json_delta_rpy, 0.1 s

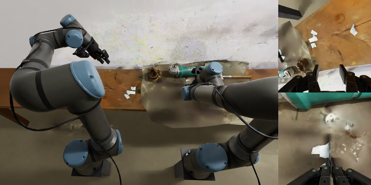R 456 -320 20, 17 12 -98, 2 -99 -12, 6. L 550 247 204, -6 -42 -90, 38 83 -41, 51. Camera -134 1 953, 52 3 -85, 3 -100 -1

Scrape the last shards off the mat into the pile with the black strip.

{"right": {"position": {"x": -0.2, "y": 5.8, "z": -0.3}}}
